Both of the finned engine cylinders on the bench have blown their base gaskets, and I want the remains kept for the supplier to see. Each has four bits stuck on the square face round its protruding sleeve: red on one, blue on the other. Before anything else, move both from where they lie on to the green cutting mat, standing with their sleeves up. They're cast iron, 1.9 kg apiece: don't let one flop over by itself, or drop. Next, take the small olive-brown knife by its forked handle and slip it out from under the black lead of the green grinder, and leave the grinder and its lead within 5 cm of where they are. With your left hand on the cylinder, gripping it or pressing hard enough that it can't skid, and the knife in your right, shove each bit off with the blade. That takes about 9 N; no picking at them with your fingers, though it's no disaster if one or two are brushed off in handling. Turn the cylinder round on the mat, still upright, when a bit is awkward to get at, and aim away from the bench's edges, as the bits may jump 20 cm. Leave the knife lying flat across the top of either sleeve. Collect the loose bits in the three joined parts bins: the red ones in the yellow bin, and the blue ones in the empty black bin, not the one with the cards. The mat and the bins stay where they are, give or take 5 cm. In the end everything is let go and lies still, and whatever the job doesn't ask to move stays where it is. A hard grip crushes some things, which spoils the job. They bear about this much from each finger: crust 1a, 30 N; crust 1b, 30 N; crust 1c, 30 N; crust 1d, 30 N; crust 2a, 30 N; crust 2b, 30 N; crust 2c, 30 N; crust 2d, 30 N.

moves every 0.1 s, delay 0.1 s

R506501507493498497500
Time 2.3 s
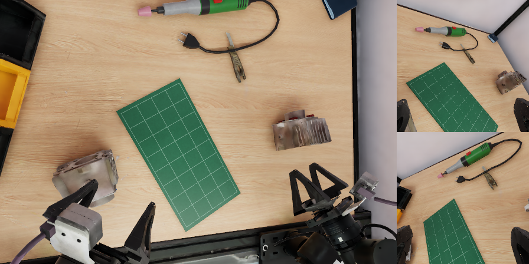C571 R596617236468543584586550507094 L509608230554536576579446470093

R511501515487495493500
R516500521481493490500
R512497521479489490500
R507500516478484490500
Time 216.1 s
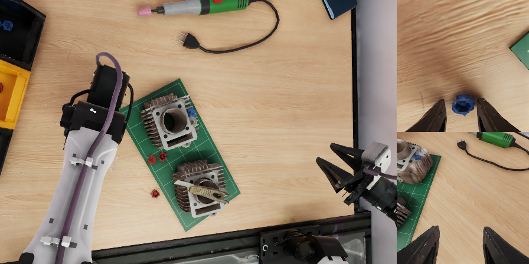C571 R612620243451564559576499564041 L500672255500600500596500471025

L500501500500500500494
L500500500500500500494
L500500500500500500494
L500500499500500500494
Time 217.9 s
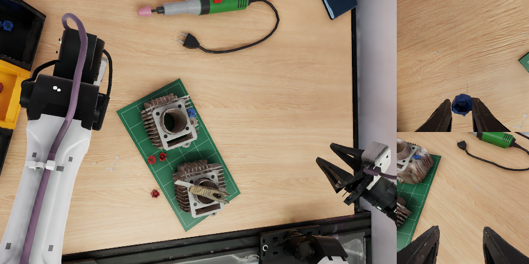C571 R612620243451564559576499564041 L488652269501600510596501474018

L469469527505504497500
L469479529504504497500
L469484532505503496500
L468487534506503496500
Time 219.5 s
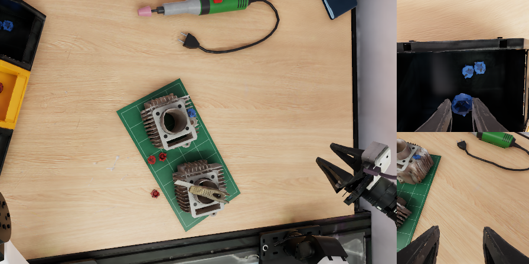C571 R612620243451564559576499564041 L448653305509595529596499472018

L488513518508502497500
L492514514507502498500
L495514511506502498500
L496515508505501498500
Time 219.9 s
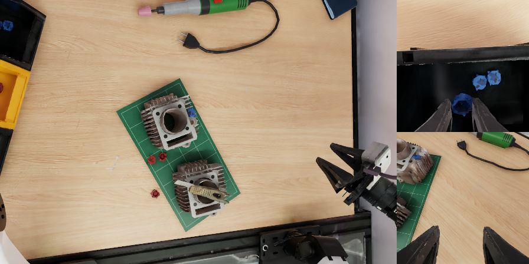C571 R612620243451564559576499564041 L446660308510594532596499471018

L495513508505501498500
L495510509505501498500
L495508509505501498500
L495507508505501498500
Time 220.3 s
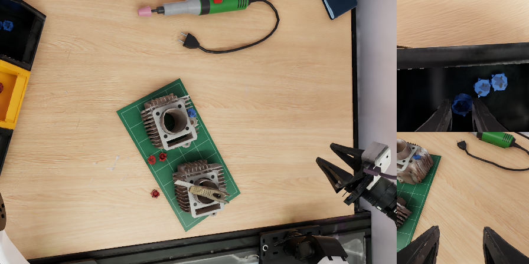C571 R612620243451564559576499564041 L446665308510594532596500471018

L496507506504501498500
L496506506504501498500
L495505507504501498500
L495502506504501498514
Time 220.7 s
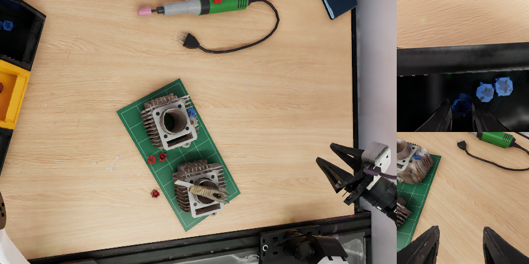C571 R612620243451564559576499564041 L446667308510594533596500471018

L495500506504501498511
L496498505503501498511
L496497505503501498500
L496497505503500498500
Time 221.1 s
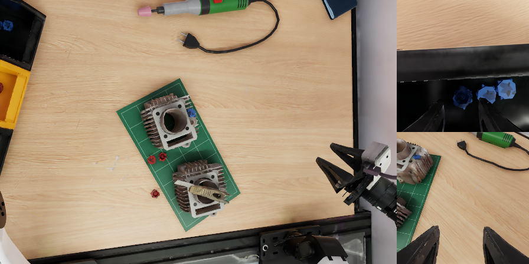C571 R612620243451564559576499564041 L446668308510594533596500471032

L496496505503500498500
L495496505503500498500
L496496504503500499500
L497496504
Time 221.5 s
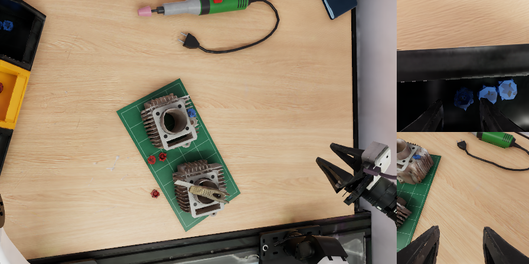C571 R612620243451564559576499564041 L445669308512593534596499471032

L499496504
L501496503
L501497502
L501497502
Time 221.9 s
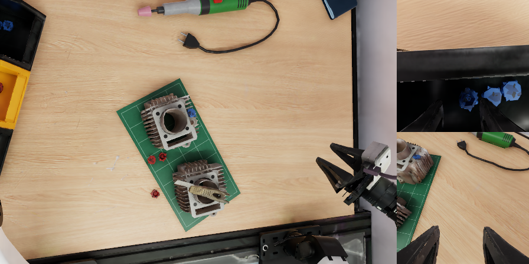C571 R612620243451564559576499564041 L445668309512593535596499471032

L501497502
L501497501
L501497501
L500497501
L500497501
L500498501
L500498501
L499497501
L499498501
L499498501
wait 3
L500480499
L500461499
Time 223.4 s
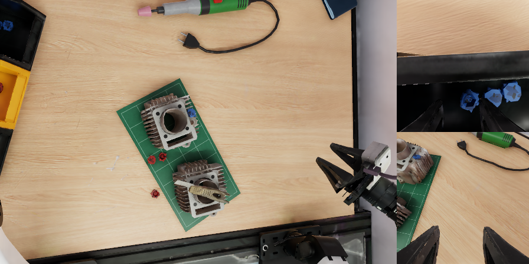C571 R612620243451564559576499564041 L445667310512593536596499471032

L503444496499501500500
L507438489
L519454473496504498508
L529468461496506497508
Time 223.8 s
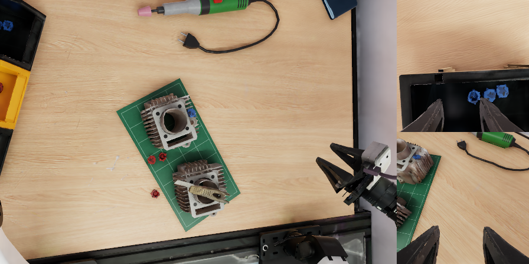C571 R612620243451564559576499564041 L444651312510591540596502471035

L538476455497509497505
L535482467499508497500
L535486474502509497500
L535493475503509497500
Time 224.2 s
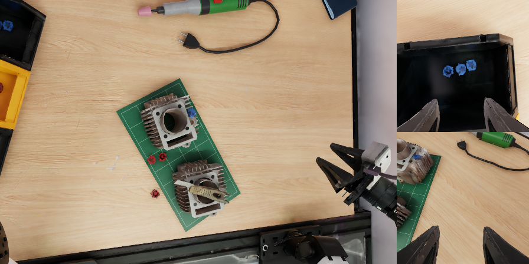C571 R612620243451564559576499564041 L452644302514592537594499466040

L539498467502510497500
L532494476503509498500
L533490479505509498500
L534492478505509497500
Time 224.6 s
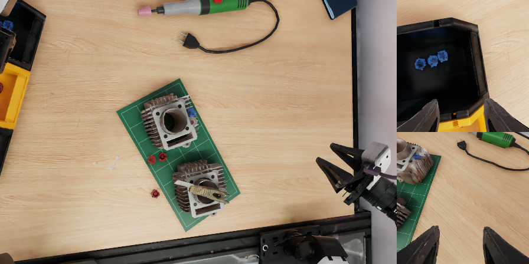C571 R612620243451564559576499564041 L462643293518591537591498458040

L538499468503510497500
L533499474503509497500
L533498475504509497500
L534498474504509497500
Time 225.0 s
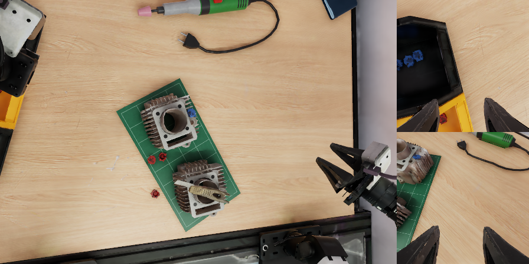C571 R612620243451564559576499564041 L471642286523590537587498451040

L538502467503510497500
L533500473503509497500
L533499474503509497500
L532500473503509497500
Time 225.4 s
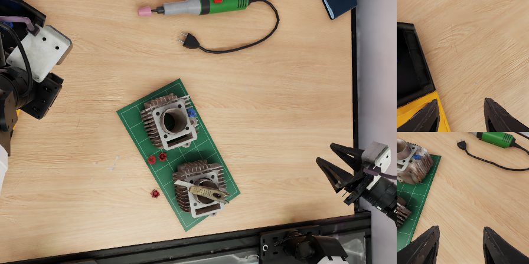C571 R612620243451564559576499564041 L480642278527589538583498445040

L537504466502510496500
L532503471502508496500
L532502472502508496500
L532502472502507496500
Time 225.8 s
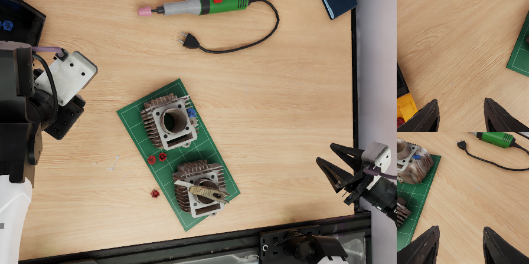C571 R612620243451564559576499564041 L489641270531587538578499438040

L537505466501509496500
L531504471500507496500
L530504472501506496500
L530505471501506496500
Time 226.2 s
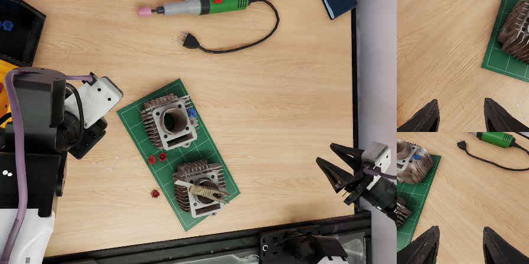C571 R612620243451564559576499564041 L499641263536586537572500431040

L535508464500507496500
L529506470500506497500
L527509472500505497500
L527515472500505497500
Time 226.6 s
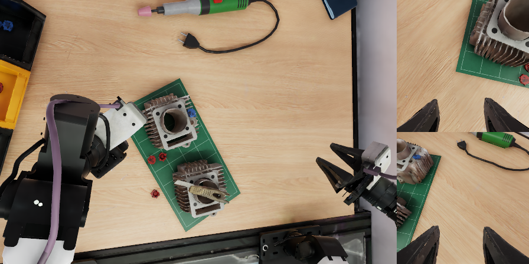C571 R612620243451564559576499564041 L508640255541584536566500425040

L531521466500506498500
L524518473500504498500
L520521478501502498500
L518527482501501498500
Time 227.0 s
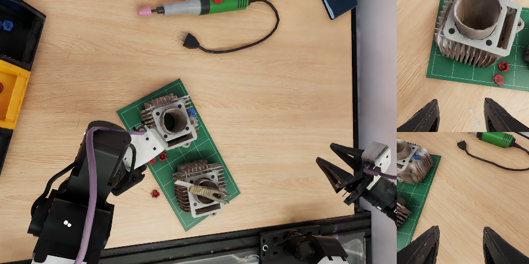C571 R612620243451564559576499564041 L517644246546583533560499420040

L521534478501503499500
L518530481
L514525488502501499500
L510522492
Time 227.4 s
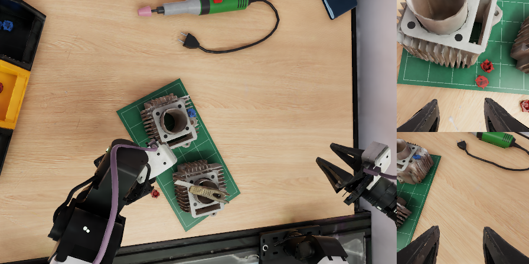C571 R612620243451564559576499564041 L524652240548582531556498417040

L509524491502500499500
L508524490
L505523492
L504521493499499501500
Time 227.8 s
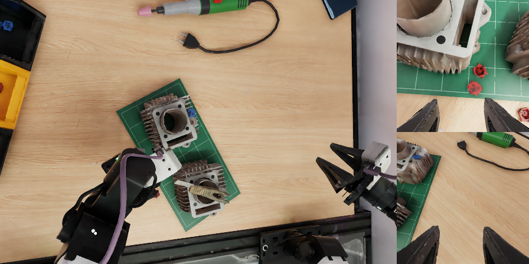C571 R612620243451564559576499564041 L527656238550581532555500416040

L502520493
L502520492499500501500
L501520491
L501520491
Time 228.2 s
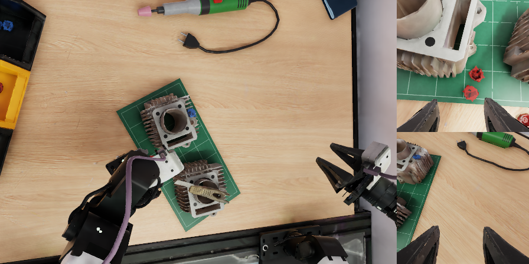C571 R612620243451564559576499564041 L529659237551580532554500416040

L500518492
L498515493
L497514494
L496513493498499502500
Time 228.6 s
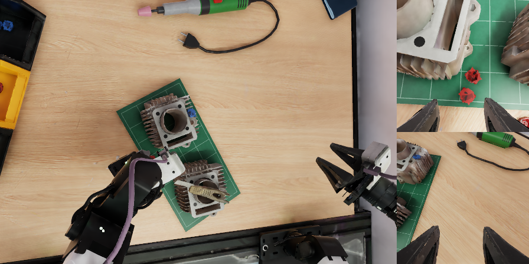C571 R612620243451564559576499564041 L530660237551579533553500415040

L496514493498499502500
L495514492497499502500
L496512493498499502500
L498507497
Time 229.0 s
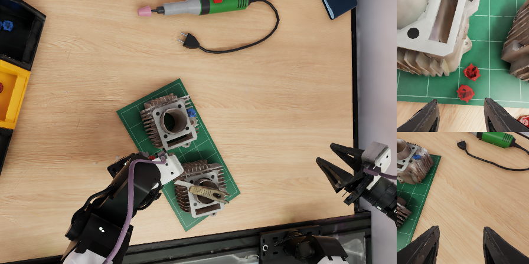C571 R612620243451564559576499564041 L529662235550581531554499416040

L500502499
hold
hold
hold
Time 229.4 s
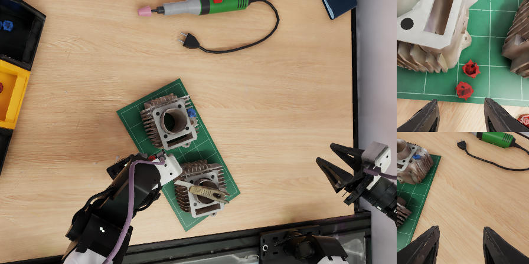C571 R612620243451564559576499564041 L529663235550581532554500416040

hold
L502507500
L503512501
L504515502
L505513503
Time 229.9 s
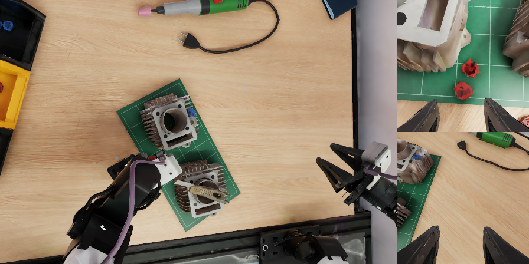C571 R612620243451564559576499564041 L529666235549582531554499416040

L506508505
L506504505
L505505504501500499495
L504505504501500499495
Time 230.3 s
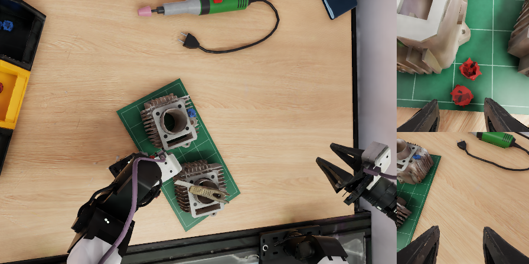C571 R612620243451564559576499564041 L530669236549581531554499416039

L504507504
L504505503
L503502503
L502499502
